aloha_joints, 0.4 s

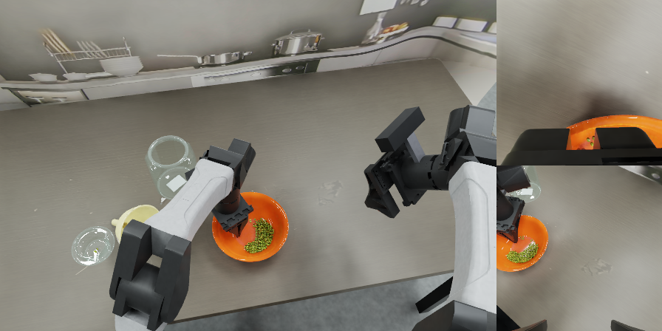R joints -29 89 88 -68 -37 -57, 318 -314 213, 55 38 -74, 58 -82 1, 74. L joints -32 136 116 -67 -3 -56, 367 -34 24, 7 3 -100, 42 -91 0, 1. Camera -1 2 824, 57 -10 -82, -17 -99 0
[-0.550, 2.372, 2.021, -1.176, -0.060, -0.986, 0.02, -0.510, 1.546, 1.538, -1.181, -0.651, -0.997, 1.00]

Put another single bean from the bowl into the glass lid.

[-0.544, 2.332, 2.216, -1.318, -0.064, -0.979, 0.00, -0.510, 1.546, 1.538, -1.181, -0.651, -0.997, 1.00]
